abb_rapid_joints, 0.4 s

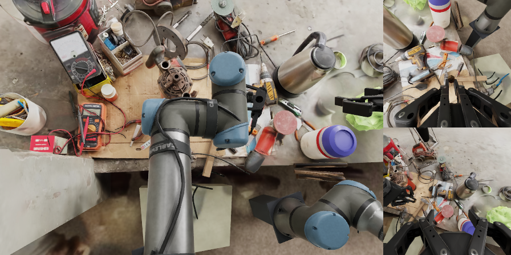R joints -72 -55 -111 -79 83 15, 377 -332 419, 46 -1 -89, 1 -100 2, 88. L joints -107 -101 -99 -75 70 107, 439 -97 203, -20 -32 -93, -84 55 -1, 16. Camera 337 185 908, 13 -19 -97, -28 -95 14
T_ROB_R: MoveAbsJ [-72.3,-55.0,-111.2,-78.8,82.6,14.6], vmax, fine, tool0;
T_ROB_R: g_MoveTo 87.5;
T_ROB_L: MoveAbsJ [-106.7,-101.3,-98.5,-75.1,69.7,106.8], vmax, fine, tool0;
T_ROB_L: g_MoveTo 16.5;

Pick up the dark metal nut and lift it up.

T_ROB_R: g_MoveTo 87.6;
T_ROB_L: MoveAbsJ [-103.3,-101.1,-91.5,-90.9,53.1,113.1], vmax, fine, tool0;
T_ROB_L: g_MoveTo 0.0;
